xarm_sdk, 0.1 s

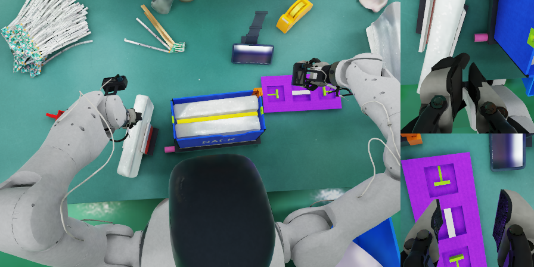R 504 -342 205, 29 53 -79, 96 -15 25, 54. L 365 213 283, 14 -13 -98, 5 -99 14, 0. Camera 147 17 1279, 16 -1 -99, -6 -100 0
right.set_servo_cartesian([504.1, -342.3, 204.8, 162.7, -33.7, 91.0])
right.set_gripper_position(377)
left.set_servo_cartesian([364.5, 212.7, 282.9, 172.1, -7.5, 3.7])
left.set_gripper_position(0)

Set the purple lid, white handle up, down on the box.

right.set_servo_cartesian([502.9, -356.9, 173.3, 166.9, -27.4, 89.8])
right.set_gripper_position(313)
left.set_servo_cartesian([365.5, 210.7, 287.1, 171.3, -8.0, 3.9])
